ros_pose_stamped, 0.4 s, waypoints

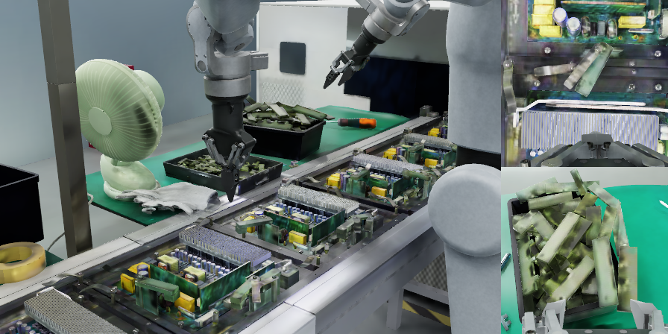R 532 -320 201, 64 -5 -77, -8 -100 0, 61. L 350 285 105, 2 -6 -100, -100 -3 -1, 0. Camera -253 948 449, 61 -73 -31, -76 -64 0
right_pose: {position: {x: 0.5317, y: -0.3203, z: 0.2013}, orientation: {x: 0.939, y: -0.037, z: 0.342, w: 0.012}}
right_gripper: {position: 0.0614}
left_pose: {position: {x: 0.3497, y: 0.2847, z: 0.1051}, orientation: {x: 0.719, y: -0.695, z: 0.025, w: 0.015}}
left_gripper: {position: 0.0000}

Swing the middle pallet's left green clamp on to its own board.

right_pose: {position: {x: 0.5382, y: -0.3156, z: 0.2026}, orientation: {x: 0.939, y: -0.040, z: 0.343, w: 0.013}}
right_gripper: {position: 0.0601}
left_pose: {position: {x: 0.3503, y: 0.2769, z: 0.1006}, orientation: {x: 0.708, y: -0.706, z: 0.002, w: 0.000}}
